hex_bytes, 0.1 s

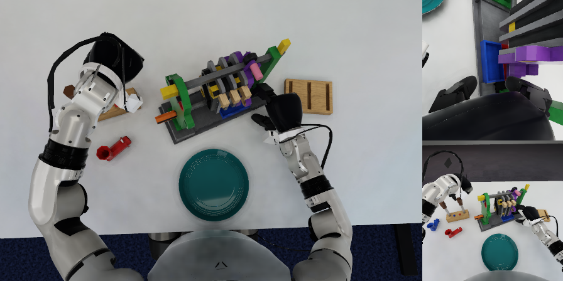R 115 643 222, -60 71 35, -26 -60 76, 44, tips -14 54 126, -15 107 124, -48 41 56. L -195 517 240, -45 88 14, 61 19 77, 45, tips 11 50 125, 12 104 133, 47 35 55. Camera 692, 1 98 20, 100 -1 0

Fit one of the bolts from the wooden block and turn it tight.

81D80380780A80280B76780080080080080080080080080080080080080080080077F800800800800800800800800800
